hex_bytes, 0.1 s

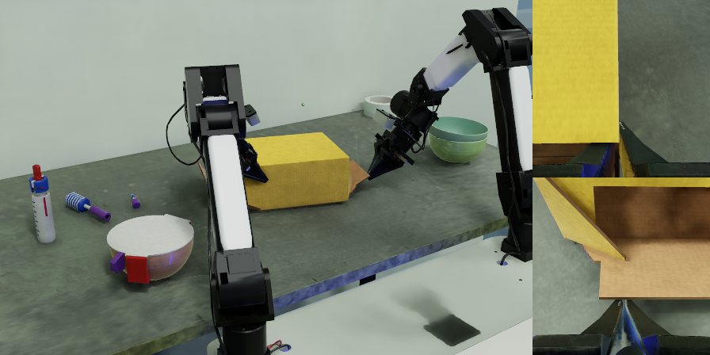R 239 553 1347, -64 75 -17, -22 3 97, 0. L -7 513 1234, 67 73 13, 23 -3 -97, 3. Camera 592, 0 38 92, 100 0 0

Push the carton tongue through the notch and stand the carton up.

8647FC7F78018747FAFFF7F07FC7ED800800800FFF
